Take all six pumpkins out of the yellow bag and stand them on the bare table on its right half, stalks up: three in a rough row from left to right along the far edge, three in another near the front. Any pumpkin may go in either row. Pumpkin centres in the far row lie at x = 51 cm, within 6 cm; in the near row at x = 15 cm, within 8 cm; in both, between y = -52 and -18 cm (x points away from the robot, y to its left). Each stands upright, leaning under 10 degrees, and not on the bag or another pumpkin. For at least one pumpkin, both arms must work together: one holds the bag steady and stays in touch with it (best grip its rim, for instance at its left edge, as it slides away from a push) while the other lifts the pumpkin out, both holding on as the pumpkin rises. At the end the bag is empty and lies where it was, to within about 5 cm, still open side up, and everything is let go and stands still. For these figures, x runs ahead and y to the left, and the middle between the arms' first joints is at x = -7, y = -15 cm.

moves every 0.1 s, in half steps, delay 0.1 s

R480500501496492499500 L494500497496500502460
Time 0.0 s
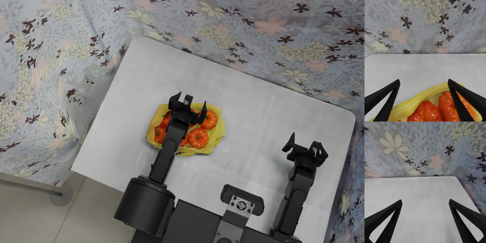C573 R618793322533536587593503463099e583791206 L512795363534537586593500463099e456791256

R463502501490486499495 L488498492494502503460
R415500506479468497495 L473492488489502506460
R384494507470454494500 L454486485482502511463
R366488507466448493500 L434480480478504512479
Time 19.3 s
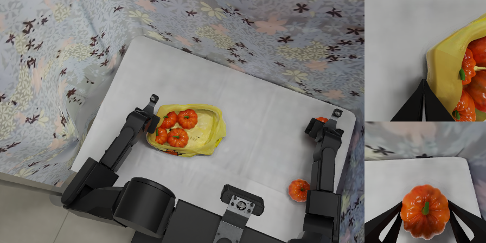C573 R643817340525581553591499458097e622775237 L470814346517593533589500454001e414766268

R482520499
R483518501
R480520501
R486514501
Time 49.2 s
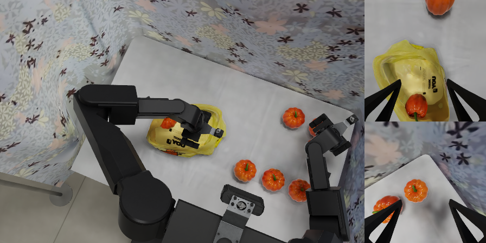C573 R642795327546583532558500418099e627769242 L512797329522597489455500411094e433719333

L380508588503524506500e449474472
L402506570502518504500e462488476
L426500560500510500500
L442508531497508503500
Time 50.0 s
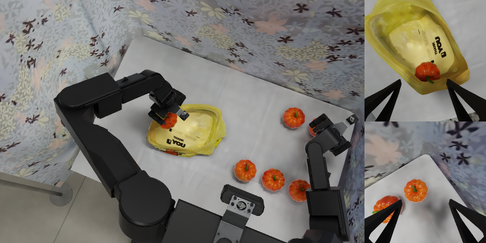C573 R642795327546583532558500418099e627769242 L491798346518597486436501423094e425712329

L486502501
L486502501
L487502499
L489502500
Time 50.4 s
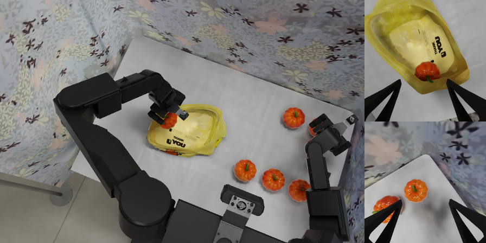C573 R642795327546583532558500418099e627769242 L490798346518597486436501423094e424712328

L494502497
L497504497
L498504496
L497502497
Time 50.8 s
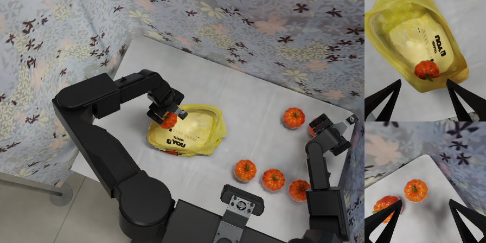C573 R642795327546583532558500418099e627769242 L489798346518597486437501422094e424712328

hold
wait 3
L497522497
L496544496500498500500
L495570490
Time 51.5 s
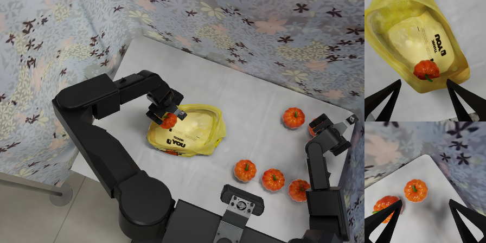C573 R642795327546583532558500418099e627769242 L488802346518597487438501422094e424714328

L498582493499498501500
L505576491
L511564491
L508544494
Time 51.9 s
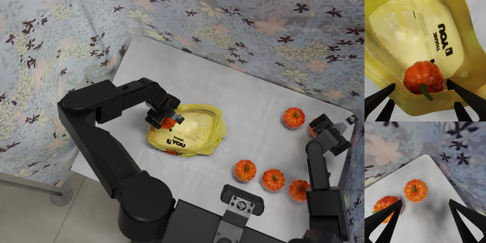C573 R642795327546583532558500418099e627769242 L486815346518598488439501421094e426720328

L507530495
L507516495497502500471
L511510494499502499471
L510508495500502500484
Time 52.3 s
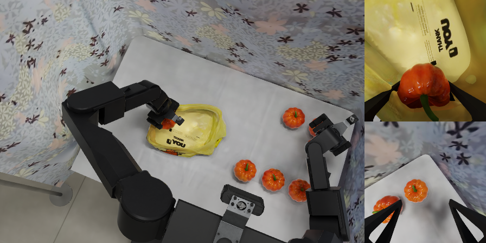C573 R642795327546583532558500418099e627769242 L486818347519597487440501420077e427722328

L510506493500502500489
L510506493500504500489
L510506493497504500489
L522496482
L534486475
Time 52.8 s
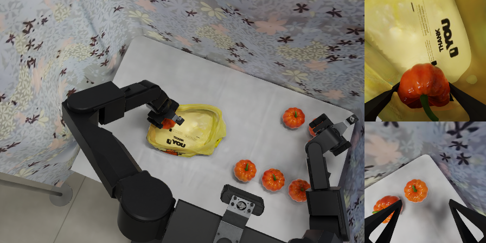C573 R642795327546583532558500418099e627769242 L486818347518598488440501420077e427722328

L551454460
L562424454e491490498
L550412470503506494490e484480494
L538410491505502491490
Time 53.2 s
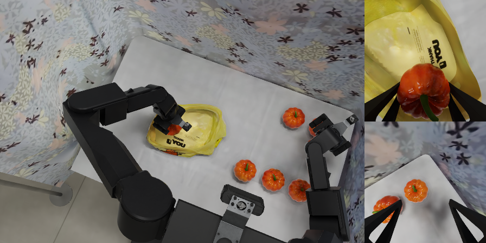C573 R642795327546583532558500418099e627769242 L495809338516597484439498421077e427721329

L514434499
L505450507
L504470504
L503480506
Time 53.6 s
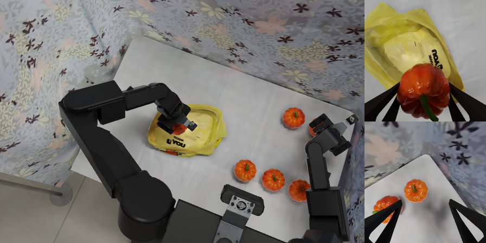C573 R642795327546583532558500418099e627769242 L497802337517597485439499421077e426719328

L499486507
L499486507
L499486507
L499486507
L500490506
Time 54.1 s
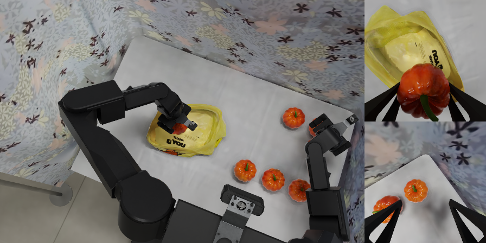C573 R642795327546583532558500418099e627769242 L497801337518597486439500421077e426718328

L501494501
hold
hold
hold
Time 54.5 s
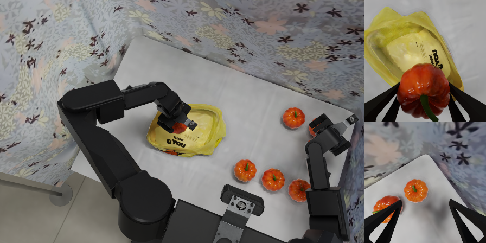C573 R642795327546583532558500418099e627769242 L497800337518597486439500421077e426718329

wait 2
L520500505500494500490
L540502510500488500490
L583506519500480500490
L624512519499472499490
L650514524500470500490
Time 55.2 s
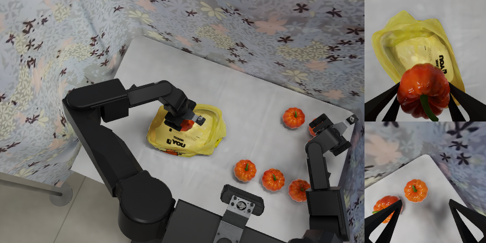C573 R642795327546583532558500418099e627769242 L510799341520597490454500411077e433721332

L648514525500466500490
L648514531500464500490
L650514527499464499490e620558518
L653512529500462497490e625560509
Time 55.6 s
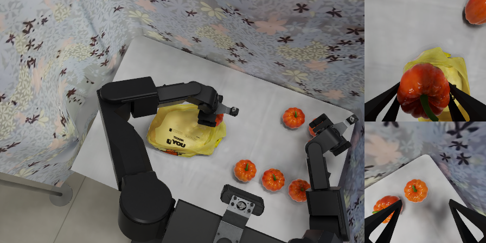C573 R642795327546583532558500418099e627769242 L538800348521598497478501402077e455729339

L655514524497460497490
L648526514494462500490
L649526518497460500490
L645524520497472500490
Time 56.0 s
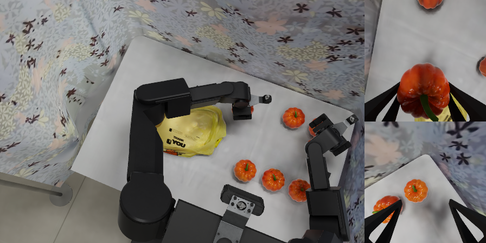C573 R642795327546583532558500418099e627769242 L568801354523597503508502400077e481735339

L638526521497482500490
L610546525499488501490
L583556531500492503490
L535570524500492506490
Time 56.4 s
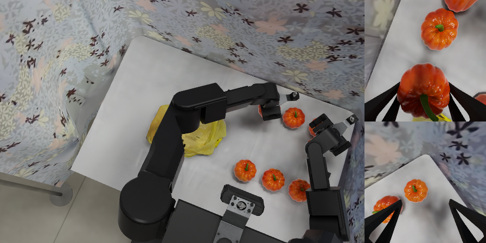C573 R642795327546583532558500418099e627769242 L592808355526597501513498401077e506736334

L502580518503494508490
L490564507502496507490
L485552505500494508490
L498534487499500504524
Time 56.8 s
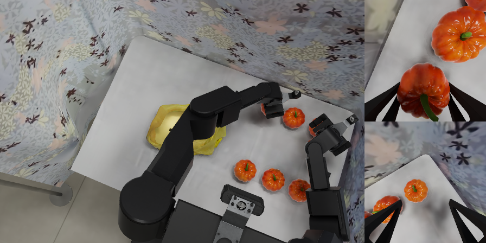C573 R642795327546583532558500418099e627769242 L592816361523597504517500402077e516736330

L505522480499504501524
L505516480499504501517
L501516484
L501516484
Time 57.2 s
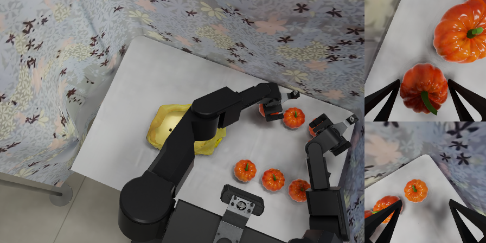C573 R642795327546583532558500418099e627769242 L593817360524597504516500401099e517736329

L501516484
L502514486
L504510490
L503502497
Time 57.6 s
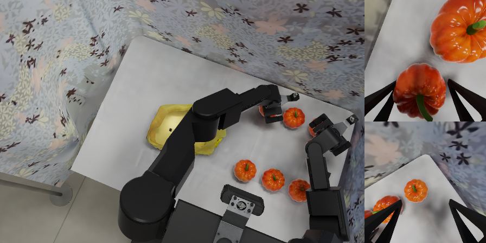C573 R642795327546583532558500418099e627769242 L593819358523597503516499401099e518737329

hold
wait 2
L496482516
L494462530
L492416523
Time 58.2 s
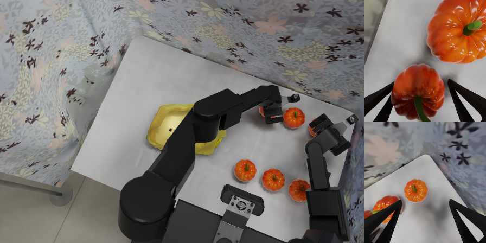C573 R642795327546583532558500418099e627769242 L593819357521598502513499401099e516736330

L496370513
L468370481502502491500
L444400448501504490500
L432442435498508490500
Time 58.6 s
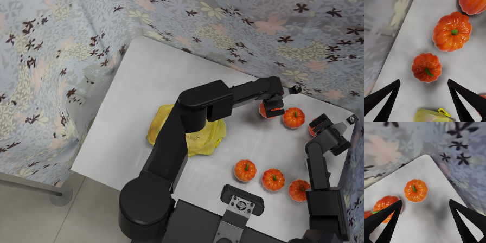C573 R642795327546583532558500418099e627769242 L585799358519598506518502402099e502734336

L428474439495508493500
L447488457496506496500
L471488476
L490486488
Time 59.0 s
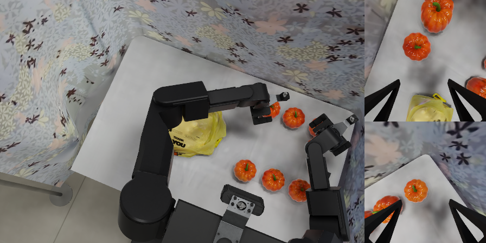C573 R642795327546583532558500418099e627769242 L575797350522598504515500401099e488736339

L494492495
L494496500
L494496503
L494496503
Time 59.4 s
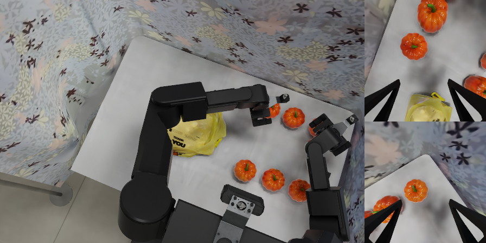C573 R642795327546583532558500418099e627769242 L575796349522597503514500401099e486736339

L494498503
hold
hold
hold
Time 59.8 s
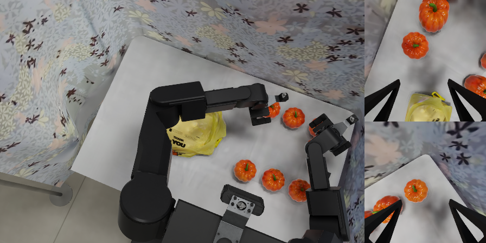C573 R642795327546583532558500418099e627769242 L574796350523597503515500401099e485736339

hold
hold
hold
hold
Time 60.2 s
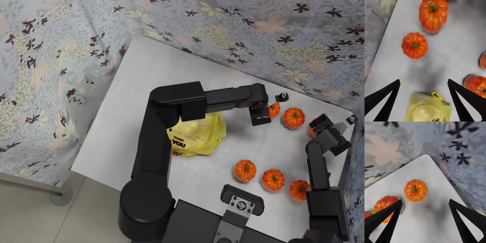C573 R642795327546583532558500418099e627769242 L574796349523597503515500401099e485736339

hold
hold
hold
hold
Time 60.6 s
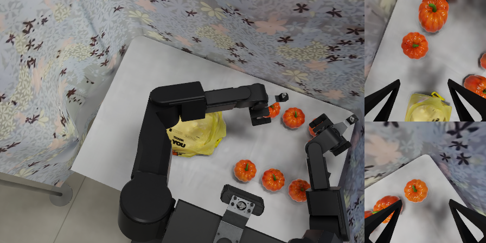C573 R642795327546583532558500418099e627769242 L574796349523597503515500401099e485736339

hold
hold
hold
hold
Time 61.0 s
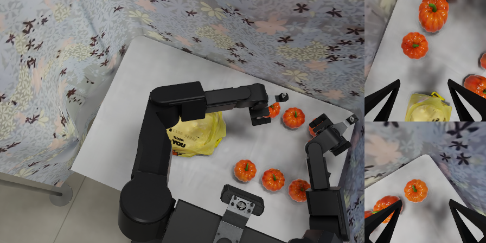C573 R642795327546583532558500418099e627769242 L574796349523597503515500401099e485736339

done
